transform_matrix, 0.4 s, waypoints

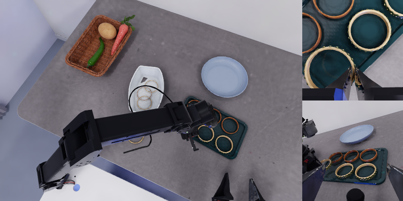R 232 -249 138, 95 27 -18, 20 -93 -32, 88. L 347 -68 46, 20 -25 -95, -78 -62 0, 5. Camera 133 -7 784, 33 15 -93, 39 -92 0
right matrix: 0.256 0.199 0.946 0.232 -0.265 -0.927 0.267 -0.249 0.930 -0.319 -0.185 0.138; gripper: 0.088
left matrix: 0.591 -0.781 0.199 0.347 -0.741 -0.624 -0.249 -0.068 0.318 0.000 -0.948 0.046; gripper: 0.005

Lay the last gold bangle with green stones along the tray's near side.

left matrix: 0.593 -0.776 0.214 0.351 -0.735 -0.631 -0.250 -0.069 0.329 -0.009 -0.944 0.023; gripper: 0.018
